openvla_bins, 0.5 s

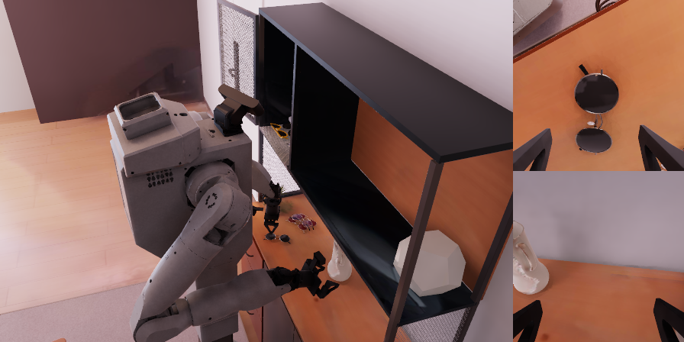R 257 378 1605, 84 8 53, 43 51 -75, 89. L 74 268 2168, 0 83 56, 14 -55 82, 71. Base. Head 17 57. Camera 1521, 0 -83 -56

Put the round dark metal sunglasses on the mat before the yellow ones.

128 128 128 128 128 128 252 129 150 155 132 137 132 204 128 128 128 128 128
